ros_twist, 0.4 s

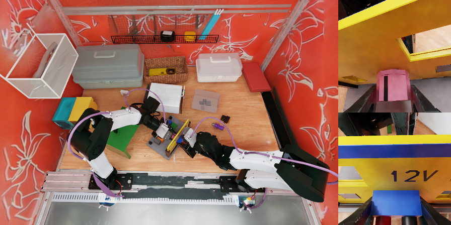R 185 -28 66, 48 71 -51, 83 -56 0, 44. L 210 17 67, -26 -78 -57, -77 52 -36, 34. Camera -117 12 845, 51 3 -86, 2 -100 -2

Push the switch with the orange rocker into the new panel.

right_twist: {linear: {x: -0.006, y: -0.020, z: 0.006}, angular: {x: -0.02, y: 0.00, z: -0.03}}
right_gripper: {position: 0.070}
left_twist: {linear: {x: 0.000, y: 0.000, z: 0.004}, angular: {x: 0.00, y: 0.00, z: 0.00}}
left_gripper: {position: 0.000}
